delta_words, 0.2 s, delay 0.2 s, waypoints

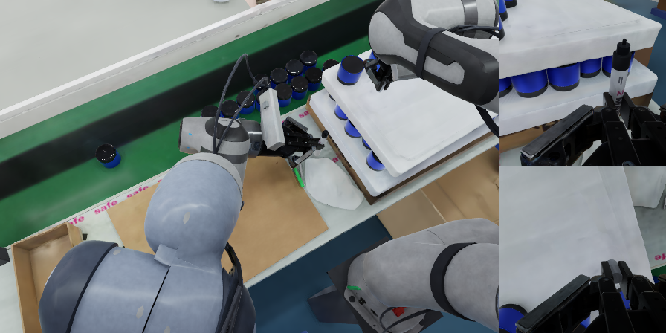R 312 689 507, 1 100 -1, -99 1 -17, 14. L 171 792 403, 93 35 11, 12 -1 -99, 13. Camera 970, 0 92 40, 100 0 0

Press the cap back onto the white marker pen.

R left 60 up 40 near 50 cw 1 tipleft 1 close 13 L near 1 tipaway 0 close 13
